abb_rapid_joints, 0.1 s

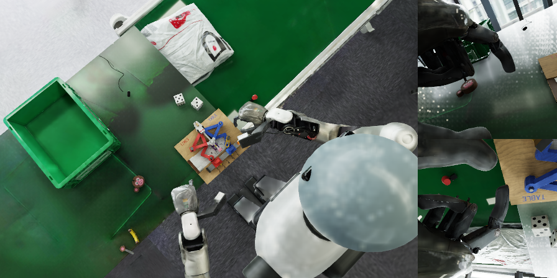R joints -10 -11 31 -104 52 27 21, 350 -90 124, 9 41 -91, 98 13 15, 20, tips 91 103 104, 39 136 132, 15 103 70, -4 109 76, -20 105 68. L joints 5 33 -24 -119 -67 -26 3, 284 222 116, 19 -8 -98, -88 43 -21, 62, tips 99 -95 96, 42 -166 135, 15 -102 70, -3 -112 70, -17 -107 70. Camera 246 168 1236, 14 -12 -98, -68 -73 -1
T_ROB_R: MoveAbsJ [-9.6,-11.0,30.8,-104.4,51.7,27.2,21.5], vmax, fine, tool0;
T_ROB_R: g_MoveTo 19.8;
T_ROB_R: Set_thumb [90.6,102.8,103.9];
T_ROB_R: Set_index [39.2,136.5,132.4];
T_ROB_R: Set_middle [14.9,103.5,69.9];
T_ROB_R: Set_ring [-3.6,109.0,76.3];
T_ROB_R: Set_little [-19.6,104.7,68.3];
T_ROB_L: MoveAbsJ [5.2,32.7,-23.6,-119.1,-67.3,-26.0,2.6], vmax, fine, tool0;
T_ROB_L: g_MoveTo 61.9;
T_ROB_L: Set_thumb [98.9,-94.8,96.4];
T_ROB_L: Set_index [41.6,-165.6,134.8];
T_ROB_L: Set_middle [15.2,-101.5,69.9];
T_ROB_L: Set_ring [-2.7,-111.9,70.1];
T_ROB_L: Set_little [-17.1,-106.9,70.0];

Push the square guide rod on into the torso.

T_ROB_R: MoveAbsJ [-7.7,-14.2,29.0,-106.8,50.9,27.4,21.0], vmax, fine, tool0;
T_ROB_R: g_MoveTo 24.0;
T_ROB_R: Set_thumb [90.5,103.1,103.8];
T_ROB_R: Set_index [39.2,136.2,132.3];
T_ROB_L: MoveAbsJ [2.8,31.4,-28.3,-118.8,-70.6,-26.6,2.0], vmax, fine, tool0;
T_ROB_L: g_MoveTo 68.2;
T_ROB_L: Set_thumb [98.7,-95.4,96.5];
T_ROB_L: Set_middle [15.2,-101.5,70.0];
